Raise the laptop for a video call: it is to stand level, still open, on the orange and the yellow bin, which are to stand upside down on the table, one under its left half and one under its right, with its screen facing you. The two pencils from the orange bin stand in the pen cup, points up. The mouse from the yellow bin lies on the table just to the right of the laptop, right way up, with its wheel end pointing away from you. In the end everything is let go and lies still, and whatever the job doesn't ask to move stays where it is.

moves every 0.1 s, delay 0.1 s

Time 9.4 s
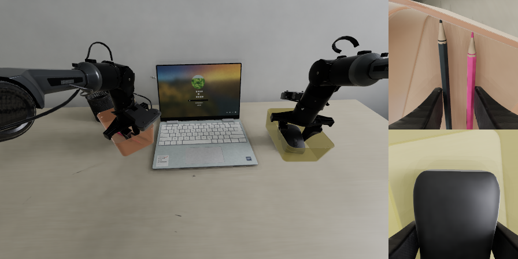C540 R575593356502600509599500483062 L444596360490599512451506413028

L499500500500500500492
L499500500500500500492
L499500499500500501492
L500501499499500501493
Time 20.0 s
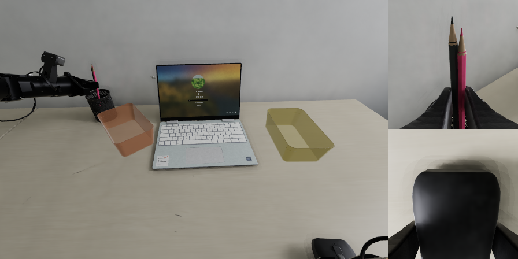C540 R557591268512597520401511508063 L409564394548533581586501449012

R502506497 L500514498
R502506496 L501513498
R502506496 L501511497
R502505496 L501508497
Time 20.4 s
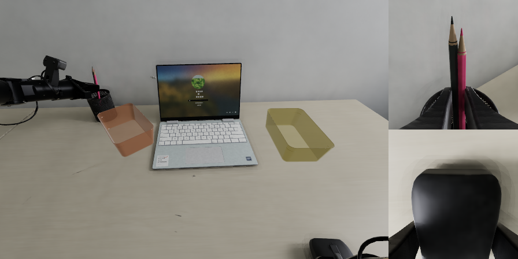C540 R557592268512597521401511508063 L409567394548533581586501449012

R502504495498502500519 L501506497500502500522
R502504495498502500519 L501505498500501500522
R502503496498502499511 L501505498499501500513
R501501498 L502504497
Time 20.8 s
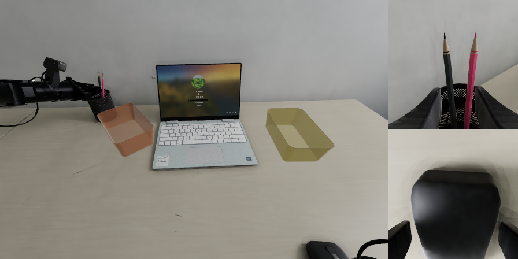C540 R557593268512597520401510507080 L409568394548533582586501449032

L502503497
L502503498
L502501499
L501501499
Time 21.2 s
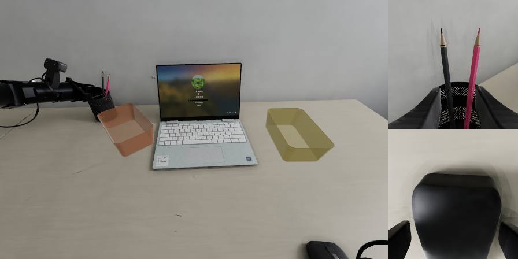C540 R557593267512597519401511508080 L409568394548533581586500449032

hold
hold
hold
hold
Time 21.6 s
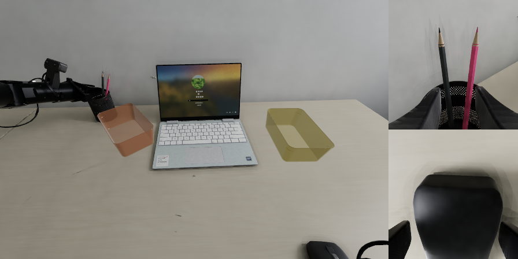C540 R557593267513597519401511508080 L409568393548533581586500449032

hold
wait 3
R499485501 L497493494
R499470501501501501500 L493488488
R499470501 L493487488
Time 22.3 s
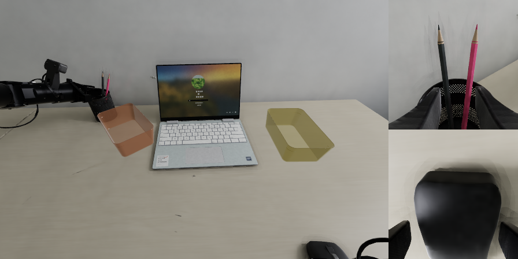C540 R557591268513597519401511510080 L409569392549534580586499448032

R497475504500505501500 L491480486
R495480510500509500500 L491476485
R492485517501516501500 L492473483
R491491521501521502500 L492472483
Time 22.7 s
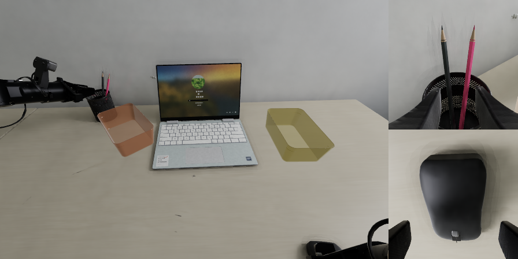C540 R555583270514597518402511516080 L406565388549535580586499449032

R491496523501524502496 L497469489501501500500
R491498523501525502500 L502467495
R492498524502525503495 L508466500500502500500
R493498524503525503500 L511462505500502499500
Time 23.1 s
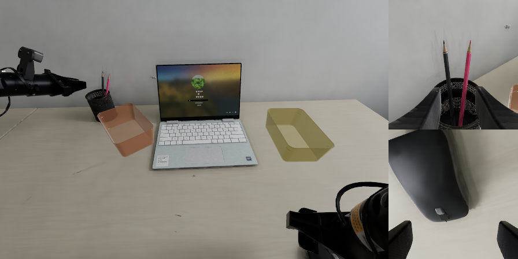C540 R552581278516597516409508540077 L404558384549534580585499448032

R494498524503525503500 L516457510499502499500
R494498524503525503500 L522455513499502498500
R494498524503525503500 L528459512496501497500
R495498524504525503500 L530466510493499496500
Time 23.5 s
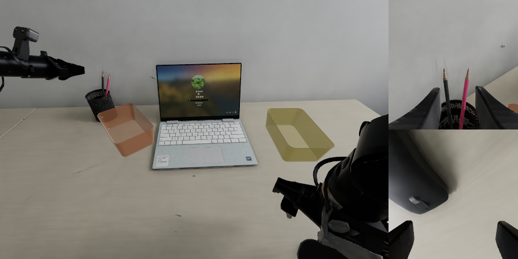C540 R549580286517597515423504564075 L407546388550535579585498447032

R496497525504524504495 L529475508489497495500
R496497525504524504495 L528481506488495495500
R496497525504525504494 L525490502487494495500
R497498525504525504500 L523498499486494495500
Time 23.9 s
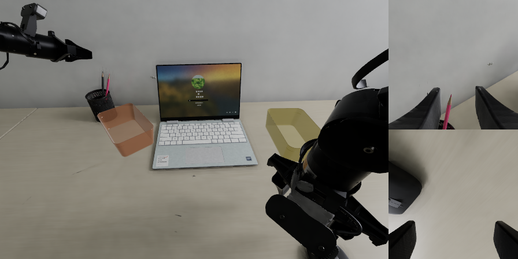C540 R547580294517597514443498582070 L416538390550541576586488450032

R498497525505525504500 L521500496486493495500
R498497525505525504500 L520498494487493496500
R499497525505525504495 L520497492487493496500
R499497526504525504495 L520496491488492497500
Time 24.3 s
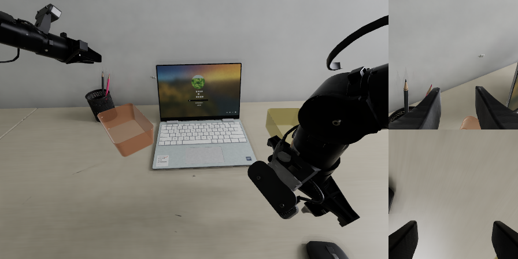C540 R546579302517597514468492594066 L422541389547553571588475459032

R500497526504524504500 L519497489488492497500
R500497526505524504500 L518498488489492497500
R501497525505525505500 L516501487488491497505
R502497525505525505500 L515502487488490497505
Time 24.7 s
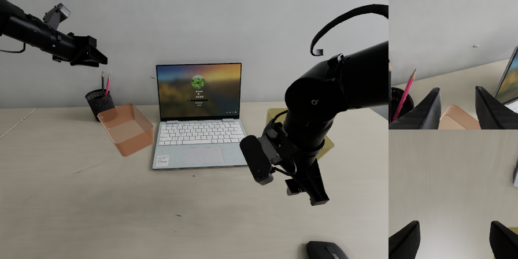C540 R546579310517597514494487599063 L427542385543562566590467471033

R502496526505525505495 L514503486489490498500
R503496526505524505495 L513503486489490498500
R504496526505525505494 L511503486490489499500
R504496526505525505500 L509503486490489499500
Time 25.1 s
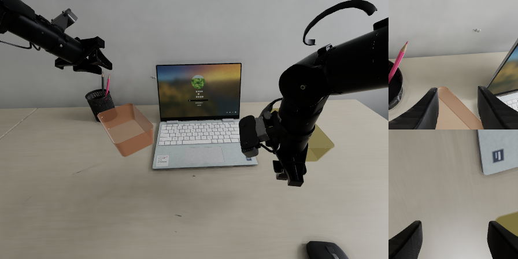C540 R546578319516598514522482596058 L430546380538570560592462487036

R505496526505525505500 L507504486490488500500
R506496526506524505500 L505505487491488500500
R507496526506524505495 L504506486491488500500
R508496526506524505495 L503507486491488500500
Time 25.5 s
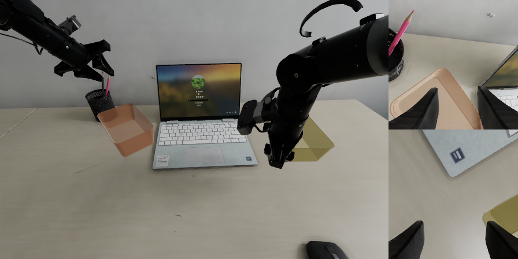C540 R547578327516598515548479585055 L432549376530578555592462504036

R508495526505525505500 L503509486491488501500
R509495526505525505500 L503511485491488501500
R510495526506525505500 L502513485492488502500
R511495526506524506500 L501515484492488502500
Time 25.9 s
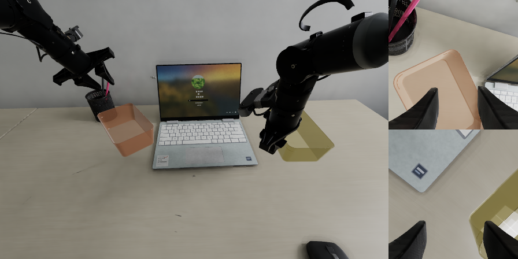C540 R549577335515598516570478568051 L432554371522585548591464522036

R511495526506524506495 L501516484492488503500
R512495526506524506495 L500516485492488503500
R512495526506524506494 L500517485492488503500
R513495526506524506500 L499518484492488504500
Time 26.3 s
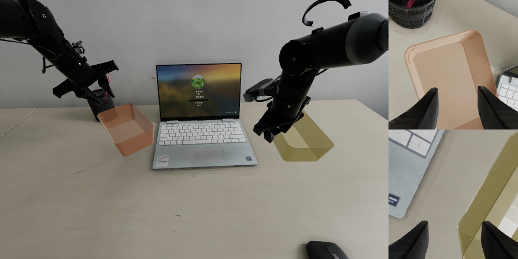C540 R552576343514597517586479546046 L431562365513591539588471538036

R513494524506523506500 L499519484493489504500
R512494521506520505500 L499517486494491504500
R511495518505517504500 L500513489495493503500
R507496512504511502500 L501506494498496502500
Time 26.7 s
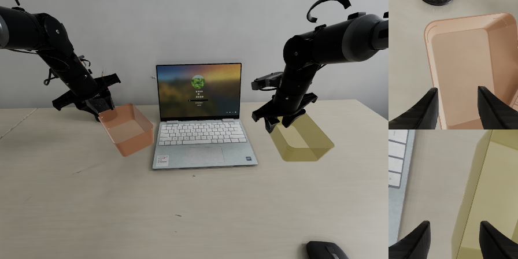C540 R556576350513597519596482523044 L430569360505595531583479551036

R507496510503509502495 L501506495498496502500
R506496510503507502495 L501507495498497502500
R507495510503507502500 L501508495498497502500
R507495510503507502500 L502509494498497502500
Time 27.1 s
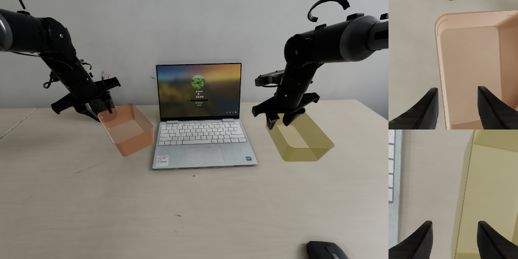C540 R557576352514597519598484513040 L429571358502596529581482556036

R506495510503507502500 L502510494498497502500
R506496510503507502500 L502510495498498502500
R506496509503507502500 L502508496498498502500
R505496506503505501500 L502506498
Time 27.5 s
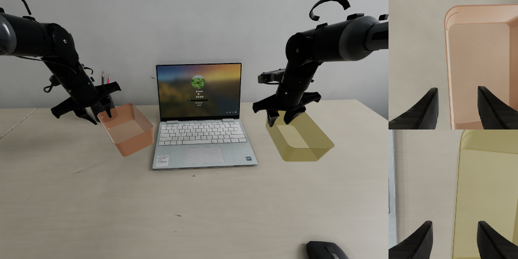C540 R559576355513597520599485506040 L428573356499597526579485559036

R504496504502503501500 L503505498
R503496504 L503503499
R503496503 L503503499
R503496503 L503502500
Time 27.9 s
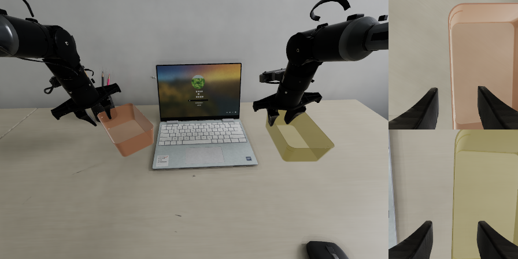C540 R559576355513597520599486503040 L428574355498597525579486560036

R502496503 L504502500
R501496502 L503501500
R500497502 L502501501
R500498501
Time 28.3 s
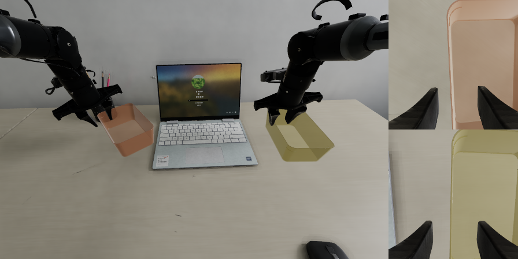C540 R560576355513597520599486502040 L429574355498597524579487560036

R500498501
R500498501
R500498501
R500498501
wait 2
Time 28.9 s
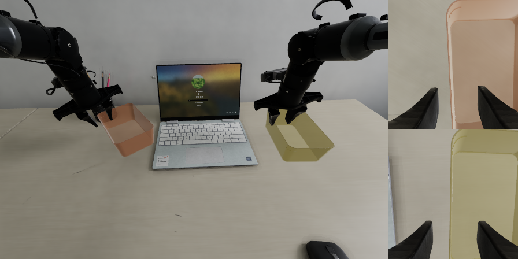C540 R560576355513597520599486502040 L429574355498597524579487560036

hold
hold
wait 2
R500514501 L499513500501499500500
R499527503 L499527499501498500500
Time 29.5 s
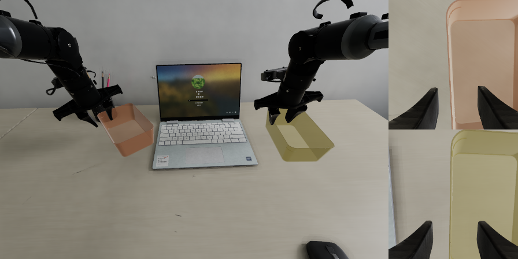C540 R560575356513597521599487502040 L429575355498597525579487560036

R499532502 L499532498
R500535500 L499532497
R501531498 L499524498
R501526498 L499518498
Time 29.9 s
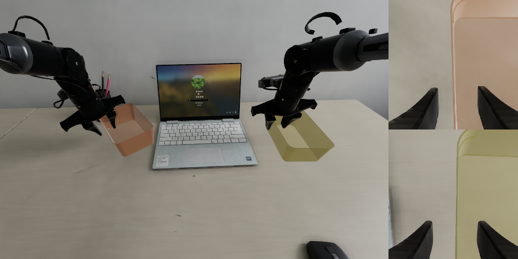C540 R559582357512597523599488501040 L428584355497597526578486561036

R502518498 L499511498
R503513498 L499506497
R503510497498500498494 L499503497499499500494
R503509497498500498494 L499503497499499500494
